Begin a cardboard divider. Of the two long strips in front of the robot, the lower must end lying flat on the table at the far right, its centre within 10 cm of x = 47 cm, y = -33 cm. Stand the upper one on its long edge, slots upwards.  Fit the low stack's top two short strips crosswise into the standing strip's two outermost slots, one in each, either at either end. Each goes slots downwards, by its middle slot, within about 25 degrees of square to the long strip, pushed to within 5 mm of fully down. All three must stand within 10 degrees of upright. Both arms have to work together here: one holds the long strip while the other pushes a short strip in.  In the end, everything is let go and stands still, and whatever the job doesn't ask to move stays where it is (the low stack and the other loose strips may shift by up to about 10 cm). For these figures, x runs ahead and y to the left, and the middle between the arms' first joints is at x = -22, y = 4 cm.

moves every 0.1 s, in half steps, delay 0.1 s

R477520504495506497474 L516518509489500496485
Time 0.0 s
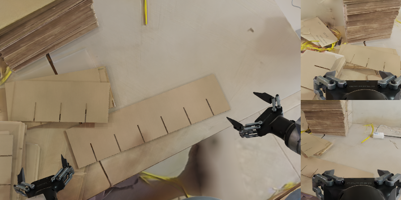C572 R559769335442556559572503569104e620733203 L428773298472560575594502534104e431736155

R458542506490512492474 L530536516478498490485
R446532502491508495481e514514528 L529528525482498490488e446514578
R446530502491508495495e580474562 L527526526481500494500e425494587
R446544502489510491500 L530536524476502494500
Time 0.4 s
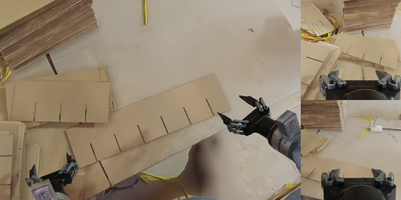C572 R552776338451563561579503561079e625735210 L434781300475573564593500536088e426740167

R449544493488506493500 L527526526482502495500
R449544493490506492500 L527530526482500492500e463504587
R447546501489512491500 L532538525475500491500e466502600
R450540500489508494500e525516621 L523528524481500494500
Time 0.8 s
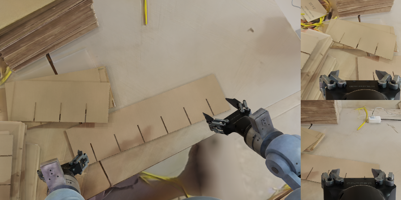C572 R542786338460571559585504553079e638733231 L440789304481584550593500536088e418741185

R451538505492506493500 L527528526482500492500
R449546506489510491500 L531538522475498491500e494508590
R451538505490508492500e469544593 L524532522481498494500e489496583
R452536508492508493500 L523532524481498494500
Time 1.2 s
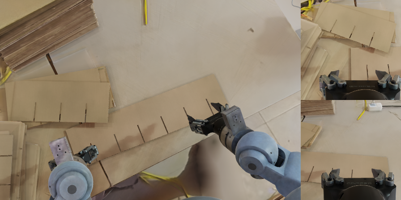C572 R533794339468576556588502547079e635741251 L446796308486592537593500536088e416743202

R449546506490512492500 L530542524475498491500
R452540503491508495500e447546555 L528534524480500491500e476466585
R459540507495506497500e459530546 L517540523483500498500e485472574
R466546511496506495500 L523550524484500496500
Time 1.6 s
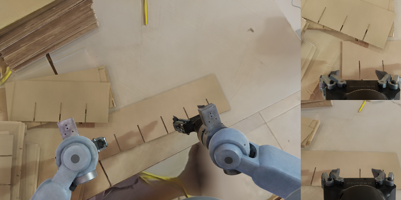C572 R525802340475580554591501541079e626749262 L452804311491597523593500537088e415740217

R466550504493506496500 L531554522483498493500
R480532503e481506538 L516534513489498496500e497482546
R485526503e501490548 L510530510e487472536
R491524509 L503528511
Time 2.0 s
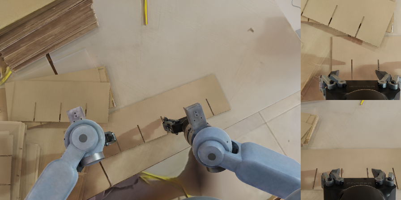C572 R520810341478582552593501538079e620753268 L457812315495599515593499538088e416739226

R489528503 L508530507
R492522502e498492538 L512524507497500501500e494482527
R490518501e502486547 L510522503e488470530
R495512504 L502514508
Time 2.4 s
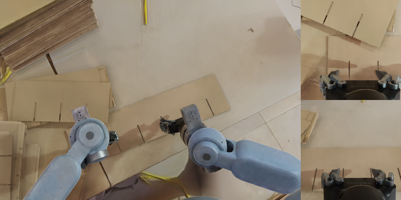C572 R517814342478582552592501538079e620751274 L459817316494599514593500538088e415736230

R495512502 L502512505
R496510503499502497500e500488534 L504512505e488474521
R495510502e500486541 L505512503498500499500e486466526
R497508505 L497508505
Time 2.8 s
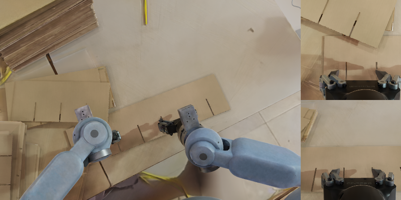C572 R516816342479583552593500537079e620750279 L461820317495599513593500538088e413732234

R497510501 L500508504
R497506501 L504504502e492480514
R497500501e502492513 Le491480511
Re505492512 L495498502
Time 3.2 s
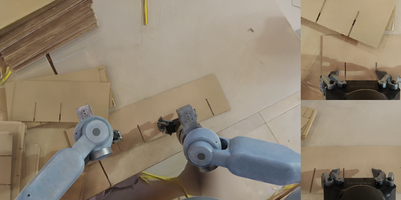C572 R516818342479583552593500537079e620749281 L461821317495599513593500538088e412729236

hold
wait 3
L504504502
L507508504
L508512502e495478518
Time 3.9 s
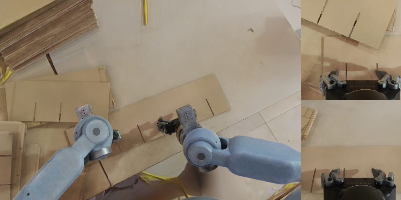C572 R516817342479583552593500537079e620749282 L461821318494599513593500538088e412728238

L505514498e492472518
L495512502
L499514502
L502516501
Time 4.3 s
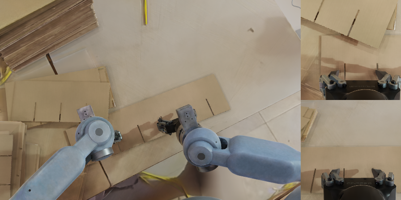C572 R516817342479583552593500537079e620749283 L461824318494599513593500538088e411726240

L500500500
L500500500
hold
hold
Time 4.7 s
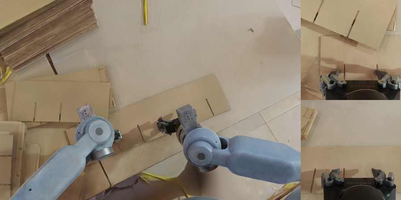C572 R516817342479583552593500537079e620749283 L461824318495599513593500538088e412726240

L505502503
L509504505
L513504505
L516502504e503486520
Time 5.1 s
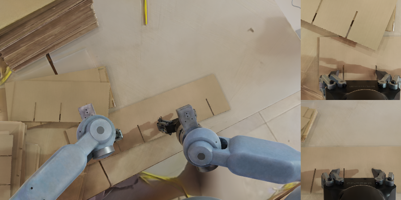C572 R516817342479583552593500537079e620749283 L462824319494599513593501538088e412725242

L522502505e503482524
L522502505
L515502502
L515502502501500498487
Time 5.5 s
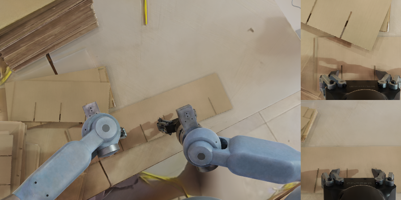C572 R516817342479583552593500537079e620749283 L465824320494599513593501538088e413724245

L517502502500500500487
L521502503501502498490e506488519
L524504502499502497495e503486520
L514506499
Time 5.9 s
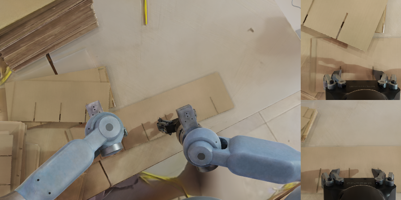C572 R516817342479583552593500537079e620749283 L467824322494599514593500538076e414723247

L513506498
L508506493
L507506492
L507506492
L507506492
L507506492
L507506492
L507506492
L507506492
L507506492500500496500
L507506492
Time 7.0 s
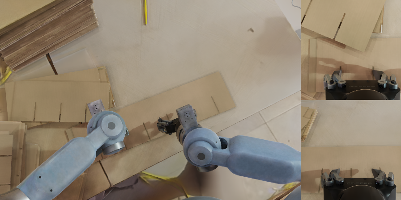C572 R516817342479583552593500537079e620748283 L468824322495599514593500538076e414722248

Re505492512 L504506493
Re505488516 L504504493498500499489
L504504493498500499489
L504506493498500499491
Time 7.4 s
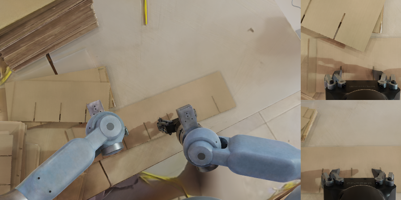C572 R516817342479583552593500537079e620748284 L468824322495599515593499538074e414722248

L504506493498500499492
L504496493498500499492e495488504
L504486493e493482505
L511484472
Re506486519 L514486453
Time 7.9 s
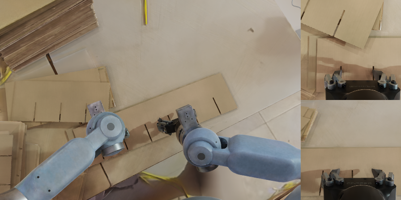C572 R516817342479583552593500537079e620747285 L468822319495599514592499539074e413721247

Re505486521 L523494437
L525496434
L522494439
L519494449
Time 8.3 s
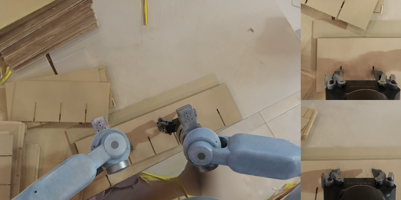C572 R516817342479583552593500537079e621746287 L472821307495599514592499538074e410721242

L518496460
L511498476
R502506501e504490514 L508498482e492484502
R504510502e505490512 L505496482e491480504
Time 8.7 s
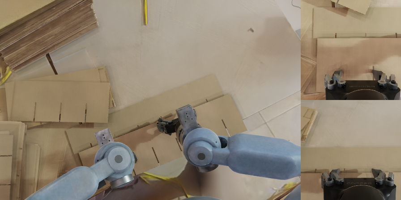C572 R516818342479583552593500537079e621746287 L475821300495599513592499538074e409721239

R505512503 L504494484
R504510500 L505496487
R504510500 L503496490
R504510500 L504496489
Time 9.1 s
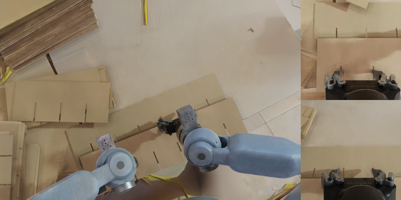C572 R516819342479583552593500537079e621745289 L476821297495599514593499538074e408719240

R505510498 L504498489e494484506
R505510498 L504498489e495480509
R505510498 L502496496
R504506500 L503496499
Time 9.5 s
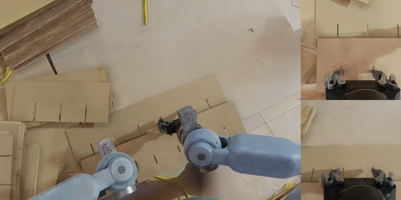C572 R517820342479583552593500537079e621745288 L476821295495599513592499538074e407718240

R503504499 L504496502
R503504499 L503496504
R503504499 L500496504
L500496504
L501498503
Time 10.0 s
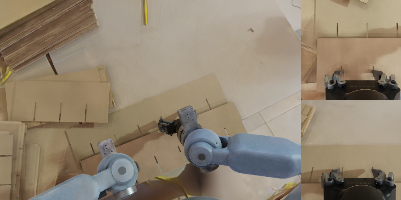C572 R517821342479583552593500537079e621745288 L476821295495599514593499538074e407717240

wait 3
R501502498
R499506497
R499510497
R499512497
R499514497
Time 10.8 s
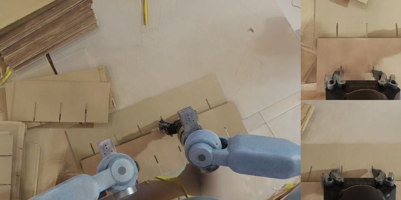C572 R517822342480583552593499537079e621745288 L476820295495599514593499538074e407717240

R498514499
R496512498
R500500500
R500500500
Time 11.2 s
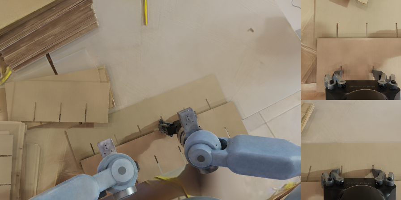C572 R517824342479582553593500537079e621745288 L476820295495599514593499538074e407717240

hold
hold
R504502502
R507502504
R512504507
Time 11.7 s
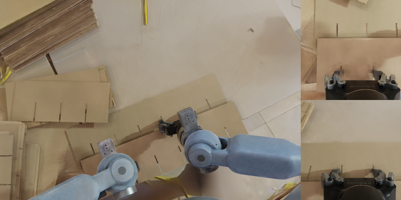C572 R517824342479583552593500538079e621745288 L476820295495599514593499538074e407717240

R517504507
R519504506
R513502505
R510502503
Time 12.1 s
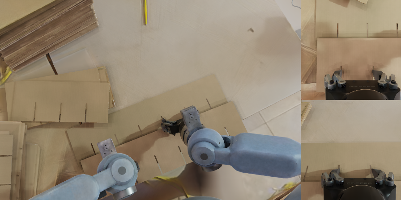C572 R520824343479583552593500538079e623743288 L476820295495599514593499538074e407717240

R511502504
R513502505
R511502504
R506502501
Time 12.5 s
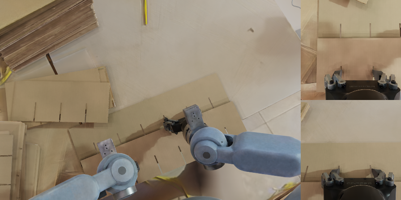C572 R521824344479583552593500538079e624742288 L476820295495599514593499538074e407717240

R504502500
R503502499
R503502499
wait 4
R503504499
R501504498501500503500
R501504498501500503486
R503502499500500500486
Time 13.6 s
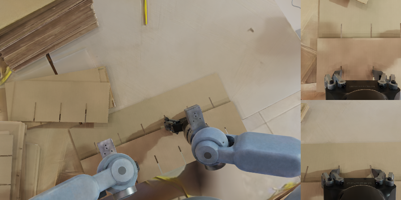C572 R521824345478582553593501537076e625742288 L476820295495599514593499538074e407717241

R502502496498500499490 Le499486511
R500504496498500499492 Le499486511
R500496496498500499492
R499488497498500499492
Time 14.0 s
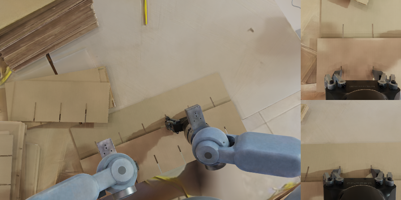C572 R522824344479582552593501537074e626741289 L476820295495599514592499538074e407716241

R515488522500492500490
R531488547503484499490
R550488562504486497490
R551490556503490499490 Le499482513
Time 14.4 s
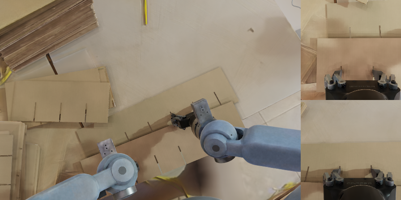C572 R528823350476583550590500544074e631734291 L476821295495599514593499538074e407715242

R544492545 Le498480515
R548494538 L496498503
R554496534
R561494538
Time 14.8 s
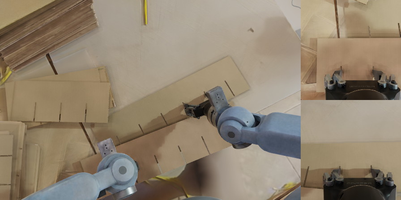C572 R539823358475583550589499546074e637724293 L476820295495599514593499538074e407714243

R559494537
R559494537
R559494537e524462490
R557494541e521466491 Le500486512
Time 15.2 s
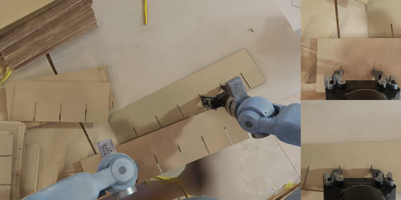C572 R552822365475583550589499546074e642715293 L476820295495599514593499538074e407713244

R558496539 Le500486512
R560494544502498501490
R548494554 L505502491500492500490
R539496565 L508502482500482500490
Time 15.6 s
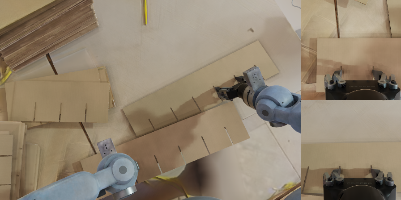C572 R564822372474583549588500547074e645709293 L476820295495599514592499540074e407712244

R531492567 L514504475500480500490
R511490575 L511510483500488500490
R492492578e477546508 L508516490
R482490579e473550512 L502516496498498499490e503494511
